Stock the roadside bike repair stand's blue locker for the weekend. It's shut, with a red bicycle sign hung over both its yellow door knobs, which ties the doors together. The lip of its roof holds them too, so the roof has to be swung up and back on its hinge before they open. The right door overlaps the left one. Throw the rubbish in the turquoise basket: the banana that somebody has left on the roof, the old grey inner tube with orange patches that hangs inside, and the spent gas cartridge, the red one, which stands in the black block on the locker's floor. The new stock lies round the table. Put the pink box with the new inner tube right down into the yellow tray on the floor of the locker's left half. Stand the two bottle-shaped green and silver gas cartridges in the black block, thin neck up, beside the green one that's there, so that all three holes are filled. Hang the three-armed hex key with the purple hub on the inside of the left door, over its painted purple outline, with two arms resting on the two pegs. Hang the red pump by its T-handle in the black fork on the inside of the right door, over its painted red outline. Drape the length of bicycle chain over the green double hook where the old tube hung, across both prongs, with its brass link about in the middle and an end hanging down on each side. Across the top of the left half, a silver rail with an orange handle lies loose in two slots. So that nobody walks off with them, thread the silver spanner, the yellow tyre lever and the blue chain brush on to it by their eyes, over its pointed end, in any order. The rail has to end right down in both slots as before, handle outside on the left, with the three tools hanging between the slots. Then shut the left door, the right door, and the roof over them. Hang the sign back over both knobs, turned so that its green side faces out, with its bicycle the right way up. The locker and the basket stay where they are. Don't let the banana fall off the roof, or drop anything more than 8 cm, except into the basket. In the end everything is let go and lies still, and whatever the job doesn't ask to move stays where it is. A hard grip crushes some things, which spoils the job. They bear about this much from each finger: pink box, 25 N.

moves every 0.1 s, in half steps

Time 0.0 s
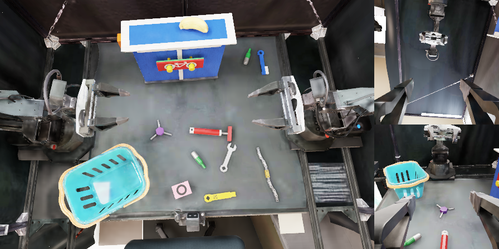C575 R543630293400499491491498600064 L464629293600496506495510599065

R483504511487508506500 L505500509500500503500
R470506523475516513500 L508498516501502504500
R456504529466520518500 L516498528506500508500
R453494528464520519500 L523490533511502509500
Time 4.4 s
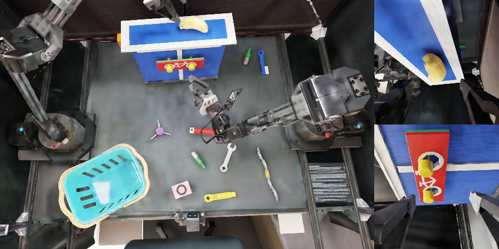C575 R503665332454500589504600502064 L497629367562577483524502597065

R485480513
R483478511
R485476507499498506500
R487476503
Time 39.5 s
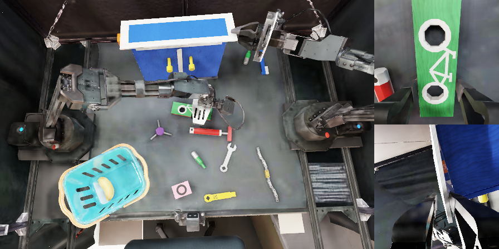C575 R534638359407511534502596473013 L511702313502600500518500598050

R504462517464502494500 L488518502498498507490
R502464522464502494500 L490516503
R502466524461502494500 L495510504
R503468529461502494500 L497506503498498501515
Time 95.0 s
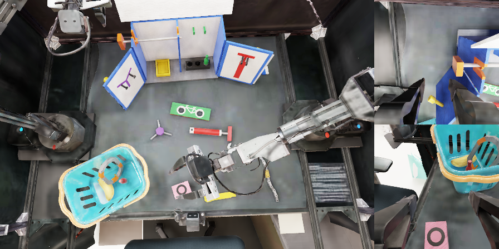C575 R491657243415534461462508592062 L433633359500600500600500510032

R561550501499502506500
R565552500501500507500
R551542499
R535546502505502503500
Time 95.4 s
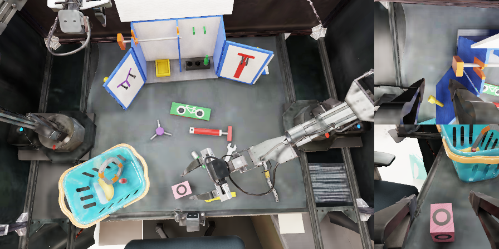C575 R500663242413530461461505592062 L433633359500600500600500510032

R525548502508504504500
R521552501507504502500
R518556503506504498500
R515550506506504498500
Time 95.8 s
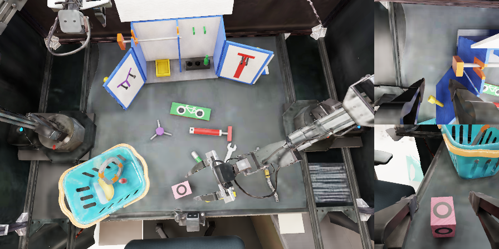C575 R503667241411528463462501593062 L433633359500600500600500510032

R515548506506504498500
R514544504506502498500
R514542504506502498500
R514544504506502495500
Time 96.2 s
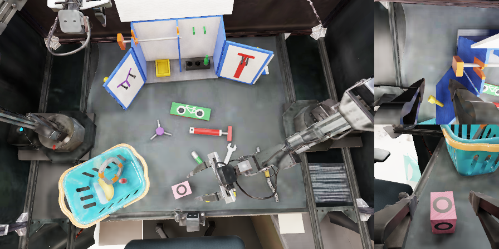C575 R504670241410527465463499593062 L433633359500600500600500510032

R514544504506502495500
R511538507506502495500
R508532506505500496500
R508526506
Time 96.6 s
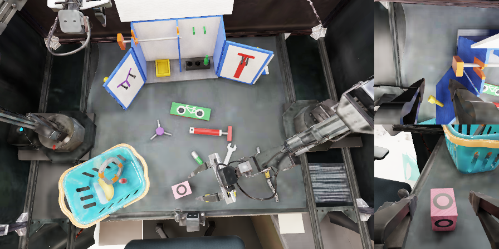C575 R505672240410527465463498593062 L433633359500600500600500510032

R508530509503502495500
R506530508503502495500
R506528508503502495500
R505520506
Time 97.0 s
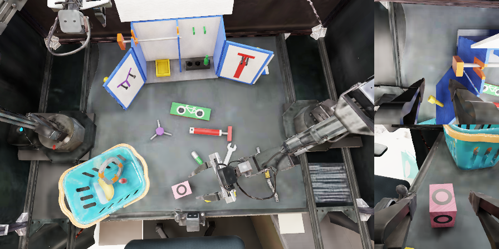C575 R505674241410528466464498593062 L433633359500600500600500510032

R503510503
R503506503
hold
hold
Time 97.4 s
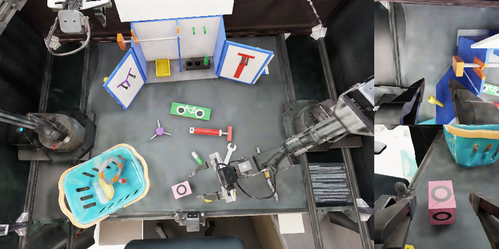C575 R506675241411529466464498593062 L433633359500600500600500510032

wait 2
R487528497
R478550492
R469554494
R473526496
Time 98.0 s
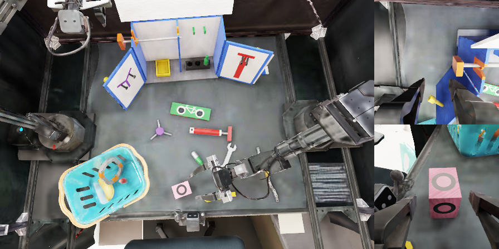C575 R504685240412532466463497593062 L433633359500600500600500510032

R470516499495504504500
R471514496495504504500
R470516499
R470508499
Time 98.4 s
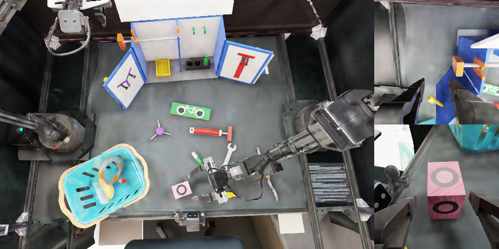C575 R502690239411531466464497593062 L433633359500600500600500510032

R474504501
R477502501
R477500498
R477500501
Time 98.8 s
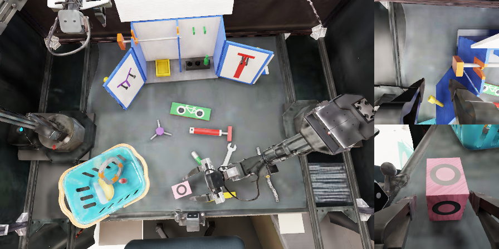C575 R500693239411531466464497593062 L433633359500600500600500510032

R477498501
R480496501
R483490501
R484488503
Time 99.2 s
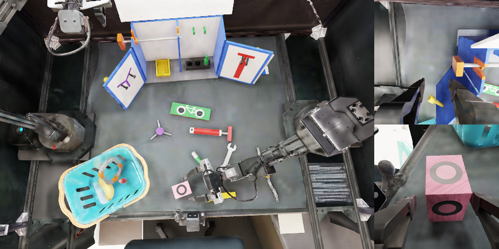C575 R499694238411531466464497593062 L433633359500600500600500510032

R485488504
R484486503
R490490503
R494492499
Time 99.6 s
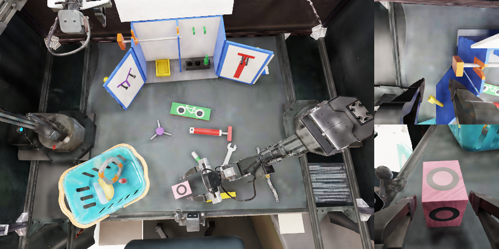C575 R498693239411530467464497593062 L433633359500600500600500510032

R498496501
R497496500
R497496500
hold
R500498500500500500475
R500498500500500500475
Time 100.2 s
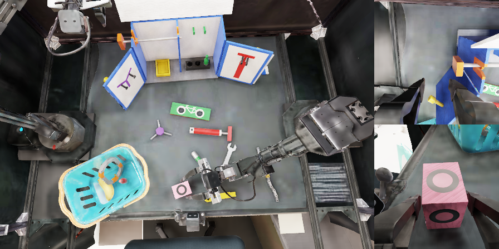C575 R497693239410530467465498593051 L433633359500600500600500510032

R500498500500500500486
R500498500500500500494
R500498500500500500494
R500500500500500500494
R500498500500500500504
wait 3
R500476500
R501456502
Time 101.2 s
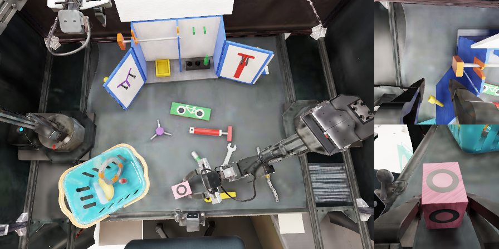C575 R497691238411530467465498593044 L433633359500600500600500510032

R501436502
R503436503
R497436528500514500500
R491440555502530499500
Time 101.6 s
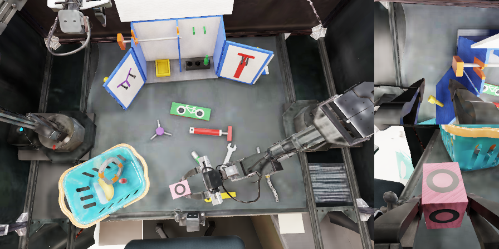C575 R496679241409529471469497595044 L433633359500600500600500510032

R486452571500538500500
R484468578499538498500
R484478571499532498500
R482478572498532501500
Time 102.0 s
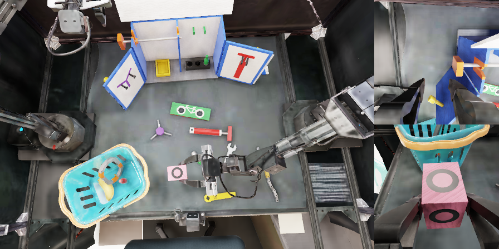C575 R494674254405530491490497599044 L433633359500600500600500510032

R479478578498534501500
R480478569500530503500
R478480570500530503500
R479484575500532503500
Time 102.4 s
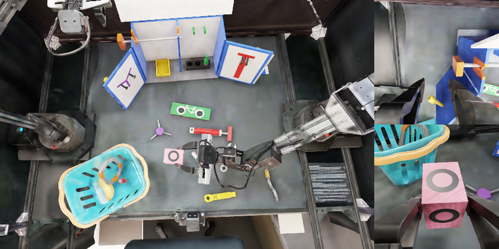C575 R491671265405530507506498600043 L433633359500600500600500510032

R481486568500530503500
R481488571500530500500
R479490575501532502500
R482494569500530500500
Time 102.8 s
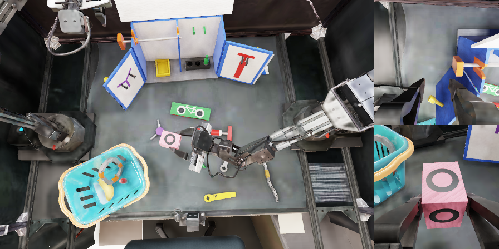C575 R488668280408529527528499596043 L433633359500600500600500510032

R482498572500530500500
R482504575502532499500
R482504569503530497500
R482504572503530497500
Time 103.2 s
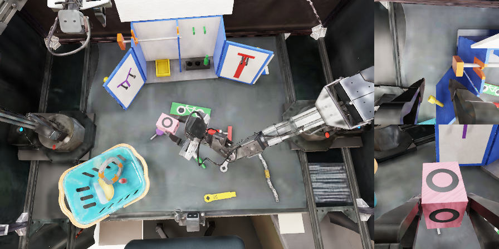C575 R485667292415529544545499589043 L433633359500600500600500510032

R482508575502532499500
R482508569502528499500
R482508572502530499500
R480506576502532499500
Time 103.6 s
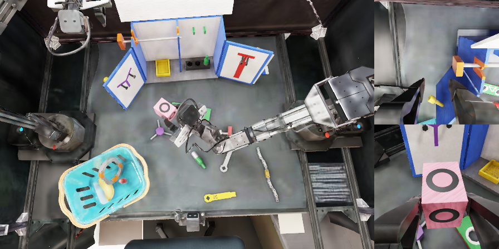C575 R482666305424530558561499579043 L433633359500600500600500510032

R484506568503528500500
R484510571503530497500
R483510577503532497500
R484510568502528499500
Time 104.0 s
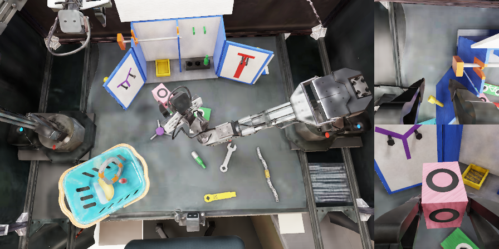C575 R480667318437530572575499566043 L433633359500600500600500510032

R486512574502530499500
R485512575503532497500
R485510570503528497500
R486514574502530499500
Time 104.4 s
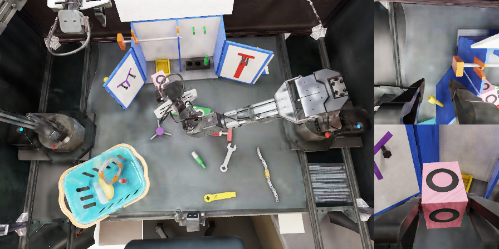C575 R478668329450530581585498553043 L433633359500600500600500510032

R485516572502532499500
R487514568502528499500
R489516571502528499500
R487520576502532499500
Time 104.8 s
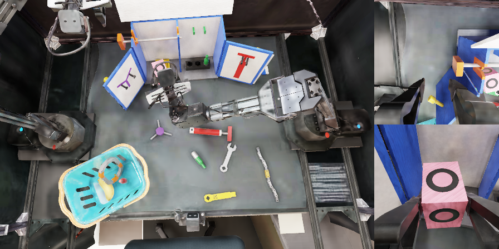C575 R476671343468530590594498534043 L433633359500600500600500510032

R490518569502530499500
R491518565503528500500
R491520555503524500500
R493518550502520499500
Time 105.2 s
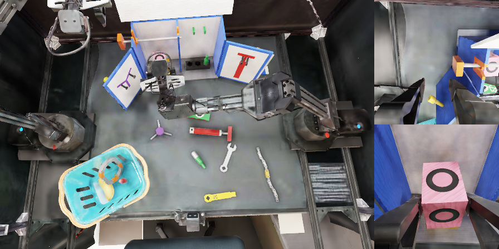C575 R475674354484530594598498518043 L433633359500600500600500510032

R493514542502518499500
R494508531502512499500
R497504515503506500500
R497500505
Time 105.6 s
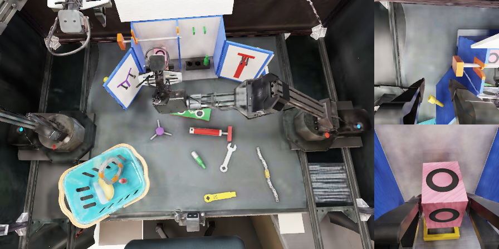C575 R475676359491530595599498510043 L433633359500600500600500510032

R495506504
R494512505
R495516507
R494514508
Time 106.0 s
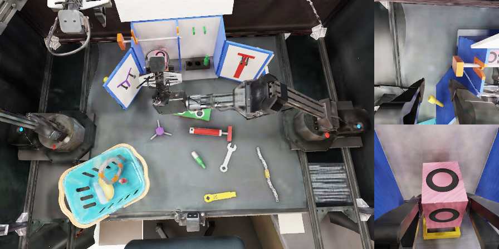C575 R474679359491530595599498510043 L433633359500600500600500510032

R493512511
R495512509
R496510511
R494506505
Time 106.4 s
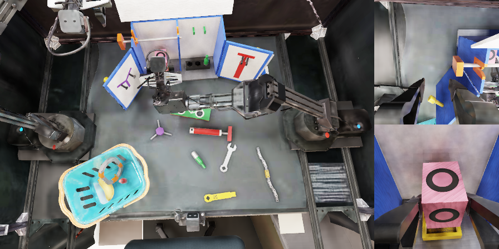C575 R474681360491530595599498510043 L433633359500600500600500510032

R495502504
R496498501
R496496501
R495496504
R495496504
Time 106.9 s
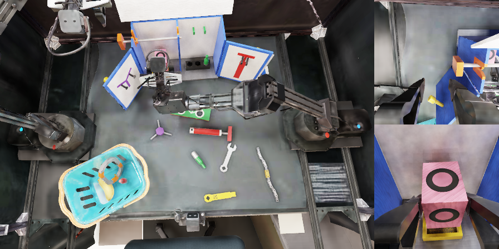C575 R474682361491530595599498510043 L433633359500600500600500510032

R496496501
hold
hold
hold
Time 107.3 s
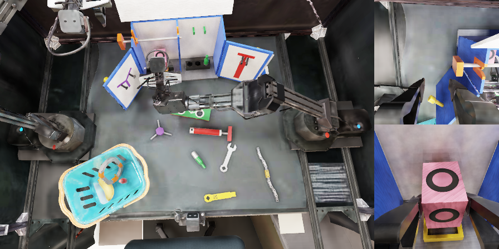C575 R474681361490529595599498511043 L433633359500600500600500510032

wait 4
R500506500
R502512499
R500516497
R500516500
R502516499
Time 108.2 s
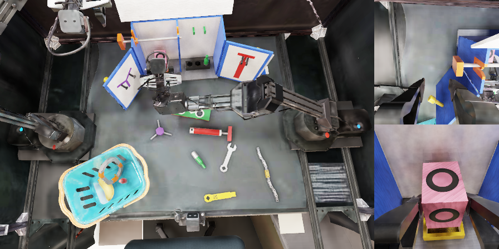C575 R474684361491529595599498510043 L433633359500600500600500510032

R500516497499500498500
R500510497
R500506497
R500502497
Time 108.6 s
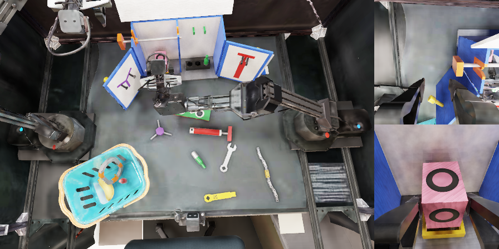C575 R474685361491529595599498510043 L433633359500600500600500510032

hold
R499502496
hold
R499502496
hold
R502506499
R500512500
R502512499
R500514500
R499516498
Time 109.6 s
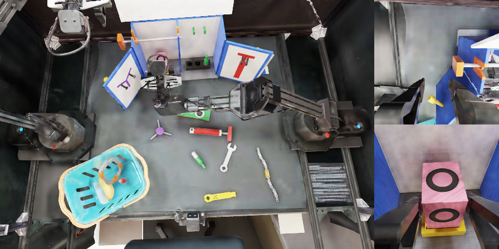C575 R474687361491530595599497510043 L433633359500600500600500510032

R500514500
R499512498
R500512500
R500510500
